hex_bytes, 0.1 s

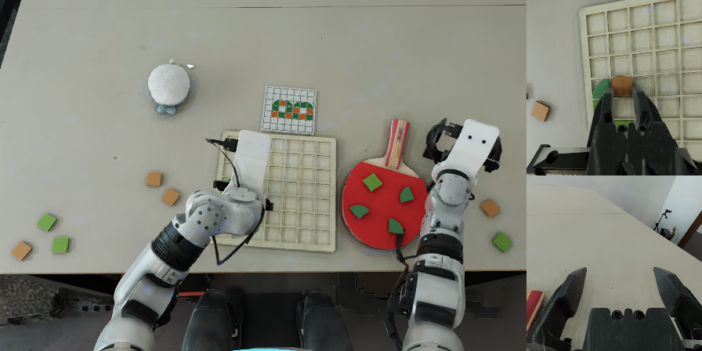R 376 622 340, 47 17 86, 88 -14 -46, 84. L -34 656 245, -3 84 54, 99 10 -10, 23. Camera 678, 0 93 38, 100 0 0

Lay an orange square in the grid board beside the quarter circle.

8008008008008008000007FE7F17F680C8007FAD49
